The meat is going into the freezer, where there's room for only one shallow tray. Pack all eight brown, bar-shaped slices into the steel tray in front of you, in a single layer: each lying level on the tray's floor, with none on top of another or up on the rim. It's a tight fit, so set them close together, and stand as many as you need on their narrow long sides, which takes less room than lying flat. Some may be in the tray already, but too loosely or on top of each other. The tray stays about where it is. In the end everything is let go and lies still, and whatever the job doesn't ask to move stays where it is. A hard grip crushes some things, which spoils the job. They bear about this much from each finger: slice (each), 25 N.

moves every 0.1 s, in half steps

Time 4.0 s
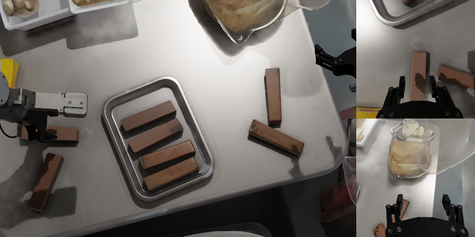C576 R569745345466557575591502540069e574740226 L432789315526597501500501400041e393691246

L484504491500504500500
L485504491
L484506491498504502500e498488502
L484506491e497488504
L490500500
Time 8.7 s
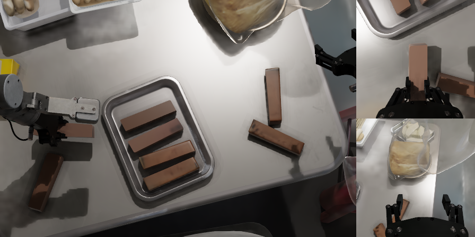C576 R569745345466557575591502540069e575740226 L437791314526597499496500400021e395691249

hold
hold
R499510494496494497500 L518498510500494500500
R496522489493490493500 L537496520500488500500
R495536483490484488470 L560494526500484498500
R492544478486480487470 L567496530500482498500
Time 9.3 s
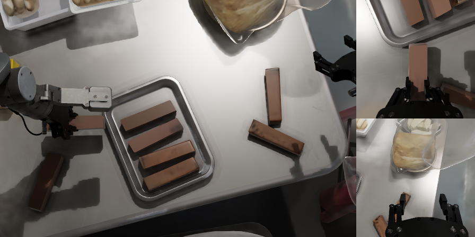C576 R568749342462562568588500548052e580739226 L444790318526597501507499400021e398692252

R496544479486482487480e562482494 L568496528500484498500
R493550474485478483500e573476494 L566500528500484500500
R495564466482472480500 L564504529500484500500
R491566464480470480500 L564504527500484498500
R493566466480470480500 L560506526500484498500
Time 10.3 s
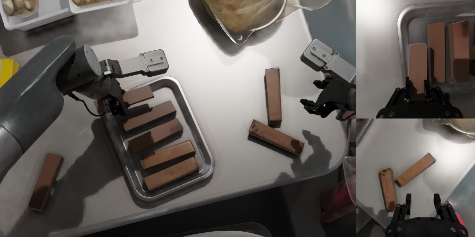C576 R564776328463588530559497581040e606726232 L470791331524597509533500406021e414700262

R496538481488482487500e535468527 L542502515500492498500
R498520489495490493500e534468521 L525504509
R507518493496492491500 L517502506498496500500
R498520489493490493500 L515502505
R498518491495490493500 L515502505500496500500
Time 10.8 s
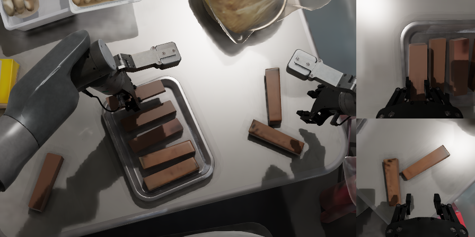C576 R563782325466592521550498587040e612721237 L475791333524597509538500407021e419701264

R499514494497492495500e517480518 L513502505
R499512494497494495500e519476518 L512502502
R505510495497494493500 L510502502500498500500
R501510496496496497500 L510502502
R500506498 L508502502
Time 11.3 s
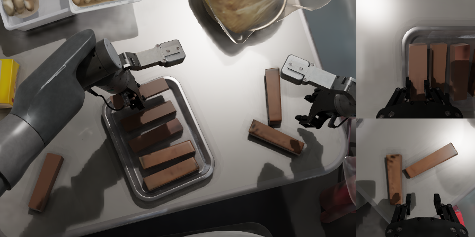C576 R563785324468593517546499589040e614718240 L477792334524597510539500408021e420702265

R500506498498496498500e510486512 L506500501
R499508496496496497500e511484515
R504504499
hold
hold
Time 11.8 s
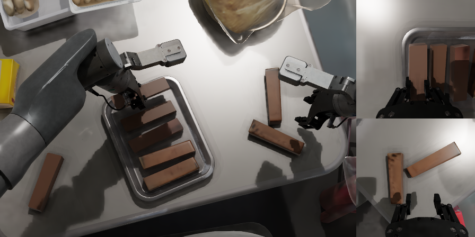C576 R562786323469594515544500590040e615716242 L477792334524597510539500408021e421702265

hold
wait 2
L504508493
L504514489
L505528485
L505538487
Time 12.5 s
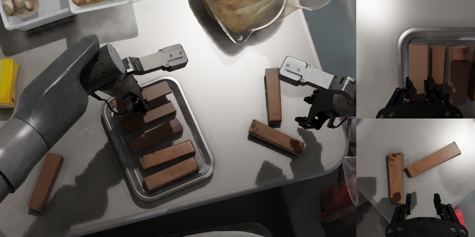C576 R562786323469594515544500590040e615716242 L478795332524597510540500408021e421704264

L504540489
Re509486506 L504538491
R500502498e511486506 L502526488500500500514
R502502498 L506518483500502500511
R493506486 L505508487500502500507
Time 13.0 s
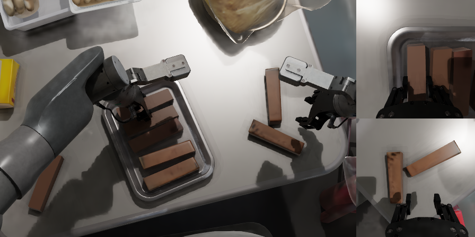C576 R563786323470594515544500590040e616715242 L480801330524596510539500408031e423707263

R484510476 L499504494
R482512468 L496488497
R480514465 L496474497
R481514464 L497462505500500498500
R480514465 L494462511
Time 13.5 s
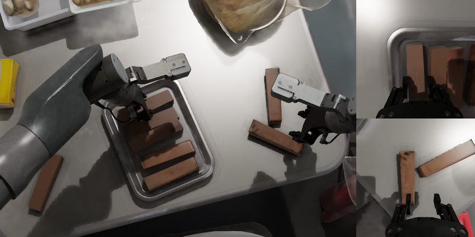C576 R559789315470594515544500590040e617716237 L480797329525596510539499408032e421705263

R486510477 L494472511502500498500
R488508479 L493482513503500495468
R487506481 L491488513503500495468
R486508479 L489490516503498496481
R490504488 L492494511
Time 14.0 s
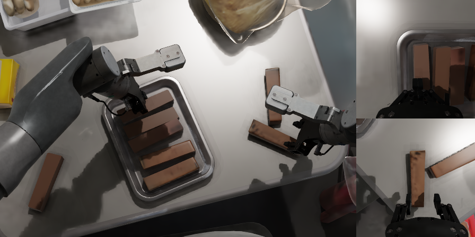C576 R557791311470594515544500590040e617717234 L479793332528595512539499408000e419704263

R493502493 L492494509502500498500
R496500497 L492494509503500496500
R496500497 L492494511
R495500497 L492494511501500496500
R495500497 L494494509
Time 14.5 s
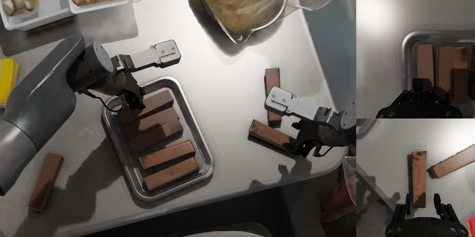C576 R556791310469594515544500590040e617717233 L478791334531594512539499408000e418703263

R497502495 L495496507
L495496507502500498500
L497498505
L495500503
hold
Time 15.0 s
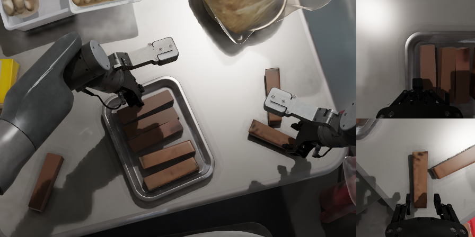C576 R556791310469594515544500590040e616717233 L477791335532594513539500408000e418703263

hold
R500512498 L496510499
R501522496 L496518499
R497540495 L498530498
R497552495 L500538498
R497546495 L501538496
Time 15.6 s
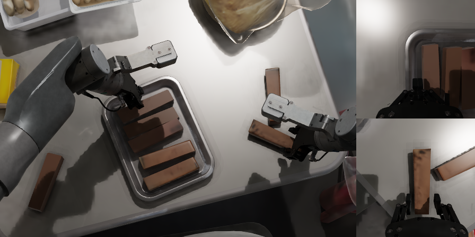C576 R556799309469594515544500590040e615719233 L477796336532594514539500408000e420705263

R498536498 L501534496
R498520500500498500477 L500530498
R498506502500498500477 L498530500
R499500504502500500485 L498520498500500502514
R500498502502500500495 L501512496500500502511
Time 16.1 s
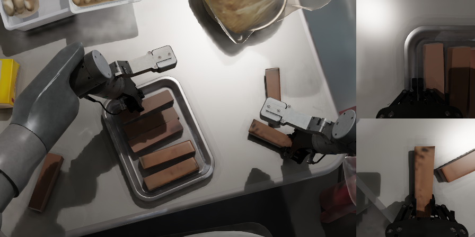C576 R556803309469594515544500590022e614720233 L477802336532594514539500408006e422707263

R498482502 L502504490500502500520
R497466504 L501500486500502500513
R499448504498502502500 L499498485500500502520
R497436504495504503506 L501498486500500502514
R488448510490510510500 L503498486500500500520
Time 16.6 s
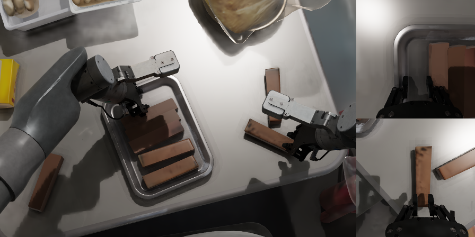C576 R555793308467594512546505589018e616718234 L478802333532594513539500408034e421708261

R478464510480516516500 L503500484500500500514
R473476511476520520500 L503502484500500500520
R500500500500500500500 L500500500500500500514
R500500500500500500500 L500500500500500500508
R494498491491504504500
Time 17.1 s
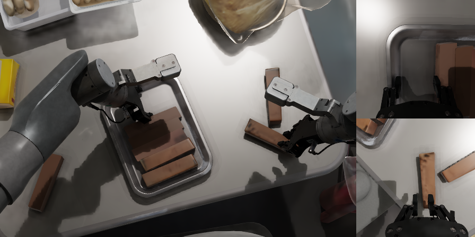C576 R552790308461592505551518584018e614718236 L478802331532594513539500408056e420708261

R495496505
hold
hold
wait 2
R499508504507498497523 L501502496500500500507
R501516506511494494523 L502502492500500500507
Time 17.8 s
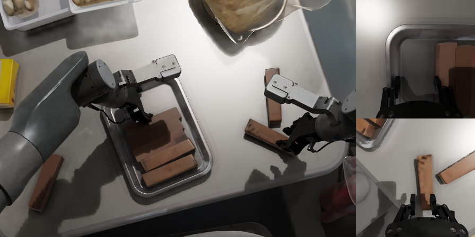C576 R552790309462592507551515584031e614719236 L479801331532594514539500408059e419708260

R497530504516490489515 L503504486500500500510
R497540505522488484500 L504504482500500500507
R494548499515490489500 L506504483498500500505
R495550497507494495500 L506504489
R498540498 L505502495
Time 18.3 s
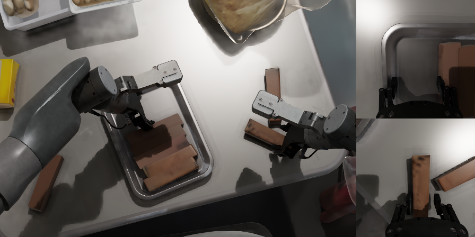C576 R552801311469594516546499589040e611722234 L479802328531594514539500408068e418709259

R499530496 L503502495
R498516498500500500476 L503502496500500500492
R498508498500500500476 L502502498500500500492
R500502498500500500484 L502494498500500500494
R500500498500500500494 L502486500
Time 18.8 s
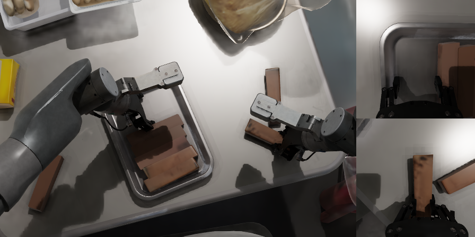C576 R551803311469594516546500589021e610723234 L479802327531594513539500408060e417709259

R500498498500500500495 L502472502
R500498500500500500495 L500460502
R502480500500500500495 L502450502
R502462500500500500505 L499444504
R501460504 L499462506
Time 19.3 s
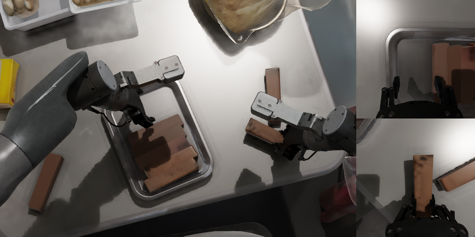C576 R551799310469594516546500589021e612721234 L480792327531594513539500408060e414706259

R502470502 L499482506
R502478502 L500492500
R502482502 L500492502
R502484502 L500494502
R502484502 L500494502
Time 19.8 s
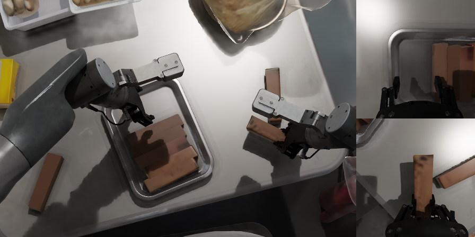C576 R551795310469594516546500589021e613720234 L479790327531594513539500408060e413705259

R501484504 L500494502
R502484502 L499494504
R502488502 L500494502
R502494502 L500496502
hold
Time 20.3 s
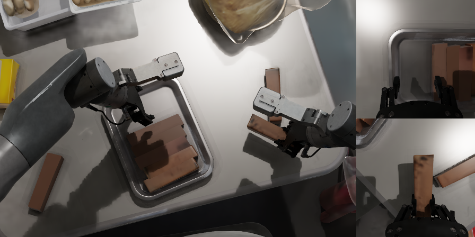C576 R551792310469594516546500589021e614719234 L479789327531594514539500408060e413704259

hold
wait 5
R496498501497506504500 L508496500496496497481
R491498502493510507500 L516492499493490493481
R483498503487518514500 L533486500488480487487
R478494506482526517500 L543484498485474483500
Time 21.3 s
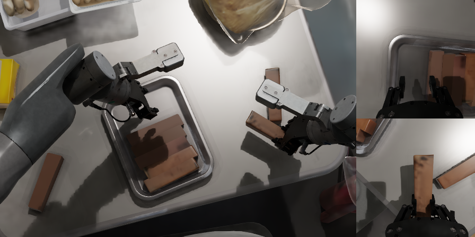C576 R549791311465593513554509583021e611721235 L483787328536592511549492413041e415706259

R476492507482530519500 L549480498484472480500
R474492509482530521500 L547480497482470480500
R474494507482528521500 L549480498482470480500
R472494507482528519500 L552482496484470480500
R472492507480530518500 L550480496484472480500
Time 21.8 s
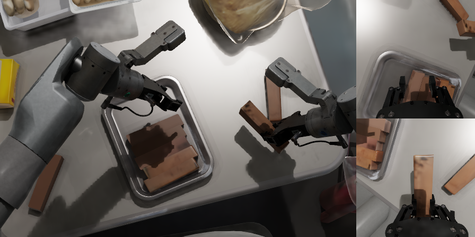C576 R543789312452587508570533563021e604727234 L495781328549587510567470432041e421714257

R472492507482530521500 L550476494482472480500e525530487
R474492509482528521500 L546470497482470480500e524528484
R480498506480528516500e542466525 L537468497484472480500
R476500507483534515500e517488506 L538464495484472478500
R467502510485538515500e482516480 L533464497484472480500
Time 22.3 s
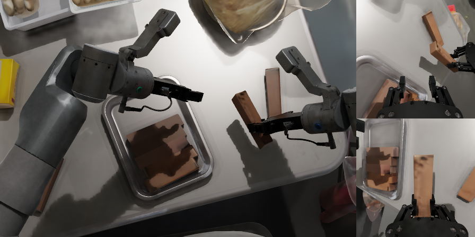C576 R536787315440579512576553537021e604727235 L505772328562578512574447459041e425720253

R456504505491538516500 L533464497483472482500
R447502508496536518500 L536464495483474482500
R446496505496536520500e433538446 L530476494489482485500e502508490
R449490508496538518500e439528449 L519486496494490491500e482492500
R460480506499536516500
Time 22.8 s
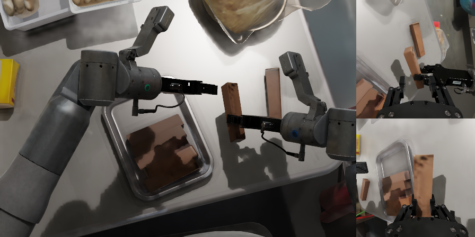C576 R525785319436571530576565509021e589736224 L511765328568572515573435478041e427723251

R463468503498536518500
R480478500498522510500
R480480500498518510500e492500478 Le473474513
R481478504498522510500e500498478 Le466468518
R480484496498520508500 L491502502
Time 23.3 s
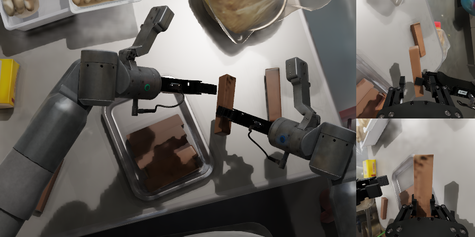C576 R520778320438564544569572492021e581738215 L510765328568572515573436478041e423719252

R484490497499512506500
R486490497499510506500e502498490 L505500497
R489488502499510506500e506498491 Le474470515
R489494496499508504500 Le470466516
R488494498499510504500 L491502504
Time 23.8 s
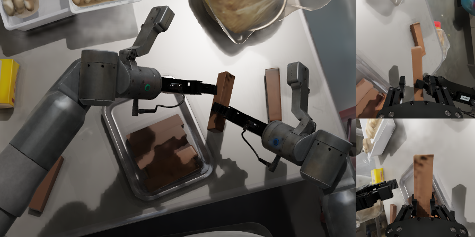C576 R517775321439561550564575486021e579738212 L511765328568572515573436478041e420716254

R488494498497508504500
R488492498499508504500e495500493
R492494498e507498495 Le484476511
R493500495498502502500 Le481474513
R495498497498504502500 L493502503
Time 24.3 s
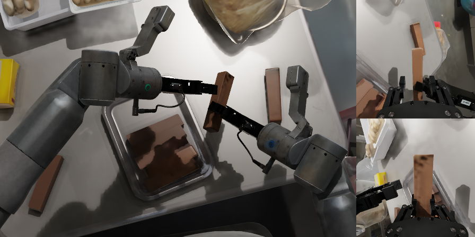C576 R516774321441561553562576482021e578738210 L511765328568572515573436478041e419713256

R494496499
R495500497
R496502497
R496502497
R496502497
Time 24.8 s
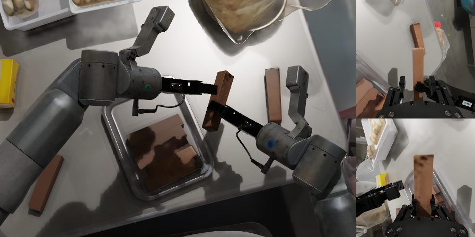C576 R515773321441560554561577481021e577738210 L511765328568572515573435478041e418713256

R496502497
hold
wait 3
L508506502
L515512505
L531526508
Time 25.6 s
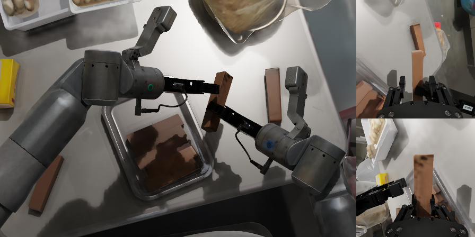C576 R515773321441560554561577481021e577738210 L512767329568572515573436478041e420713257

L539536510
Re515498505 L536532505500500500471
Re517498506 L526524501500500500471
L515514499500500500481e506494509
L507506497498500500495e501492506
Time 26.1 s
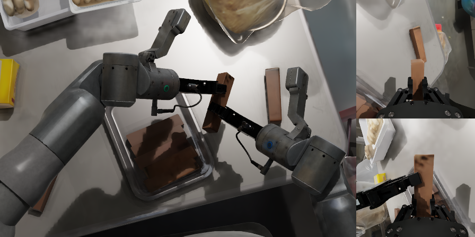C576 R516774321442561553562576480021e579738210 L518773330568572516573436478015e425714259

R496494501
R496494501
R498496502502498500521
R498496502502498500521
R512488490500500500514 L505500497
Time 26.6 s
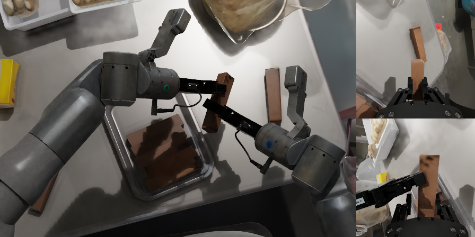C576 R515773321440560553561577482040e580737210 L518772330568572516573435478015e425713259

R527482477
R536474473 L490506500505506505500
R538474471 L480512500508512510500
R528490483 L467516502511520515500
R516504493 L458520504517526518500e485460524
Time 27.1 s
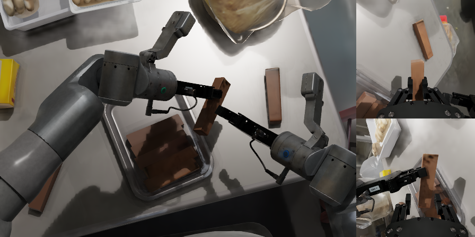C576 R520766315440559554560578482041e582735204 L515776329565575512574442465015e424711261

R509508498 L452522505518528520500e483454525
R509506498 L448522506518530522500
R508506500 L450520506518530520500
R508508500 L452520507518528520500
R504506499 L452522507518528520500
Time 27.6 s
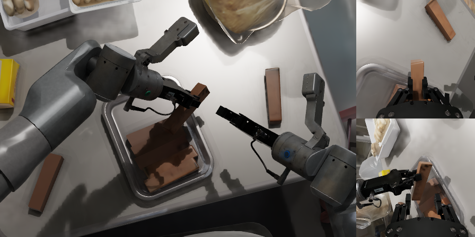C576 R521767315440560553561577482041e583735204 L504782328553584509568463437015e421701266

R504504499 L454520505518528520500
L452520505518528520500
L454520503516530520500
L459518502516528520500
L464514505515522515500
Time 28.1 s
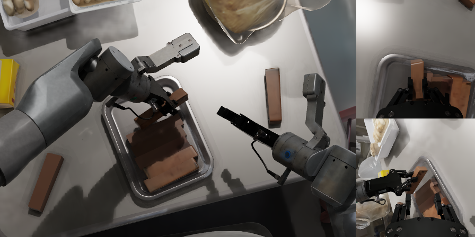C576 R521767315441560553561577481041e583735204 L493788329540591510554485417015e420695268

L473510501510518510500
L475510503508514510500
L481506502509512508500
L485504501507510507500
L487504502505508505500
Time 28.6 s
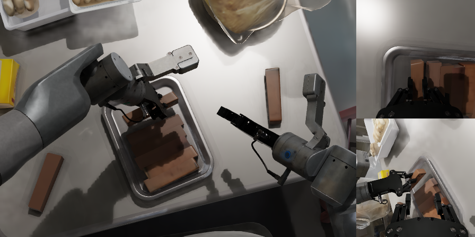C576 R521767315441560553561577481041e583735204 L488791328534593512545495411015e419693269

L489502504505508505500
L489502502505508505500
L491502502505508503500
L492502500504506503500
L491500502
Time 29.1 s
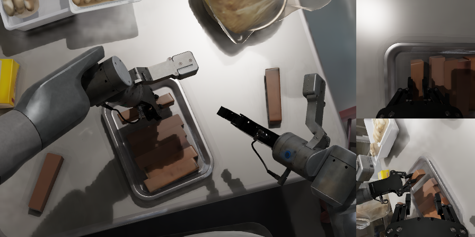C576 R521767315441560553561577481041e583735204 L486792328532594513539499408015e419692269

L495498503
L498498502
L498498502
L497498504
L499498504
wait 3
L501506494
L505510487
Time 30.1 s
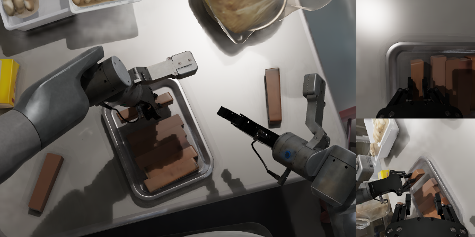C576 R521767315441560553561577481041e583735204 L486792329531594514539500408015e419692269

L508528481
L508540481
L505544487500502500507
L504540493500502500507
L503528495498500500505
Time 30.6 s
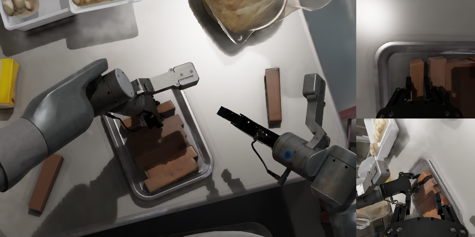C576 R521767315441560553561577481041e583735204 L487800326532594514539500408021e420696268

L503518495
L501500494
L501486494
L497456493
L493430495500496500500
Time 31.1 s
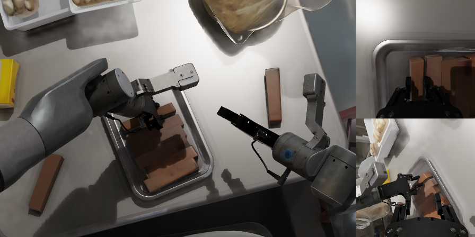C576 R521767315441560553561577481041e583735204 L486796325531594513539499408022e418695267

L471444484500486502519
L449470469500480502520
L448488463498482502513e442512454
L449496459496480501500e449518451
L448502455496476501500
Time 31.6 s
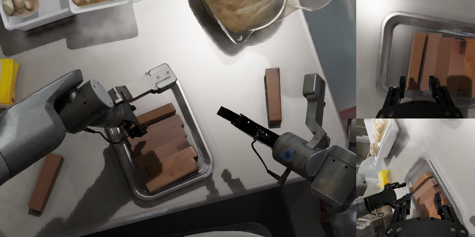C576 R521767315441560553561577481041e583735204 L475789318526595517554500416041e405694258

L440506451496476501500
L462504466496486499500
L460504465496486501500
L451500462498480502500
L440504453496476501500
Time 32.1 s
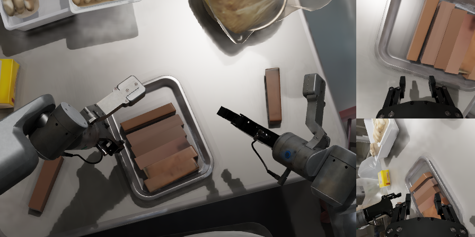C576 R521767315441560553561577481041e583735204 L462790309522596519568499427041e395695247

L460504465496484501500
L460504467496484501500
L451502462498480502500
L438504453495476503500
L462504466496484501500e479484471
